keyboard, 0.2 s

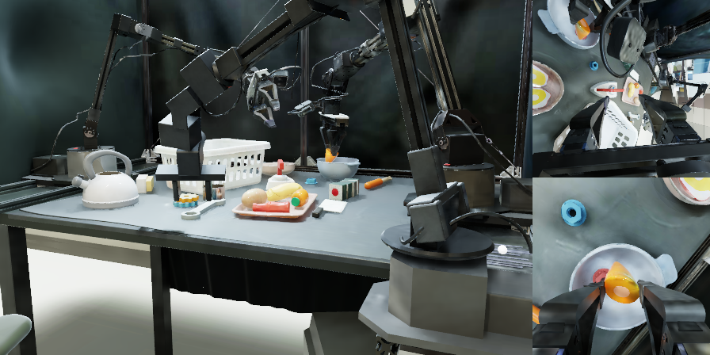R 188 166 1388, -8 100 4, -17 -5 98, 31. L 22 64 1342, 51 63 -59, 14 -74 -66, 56. Camera 248, 0 17 98, 100 1 0

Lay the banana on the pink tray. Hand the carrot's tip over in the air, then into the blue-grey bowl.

R> f15 w1 x31 L> a3 f1 w7 k2 q6 j5
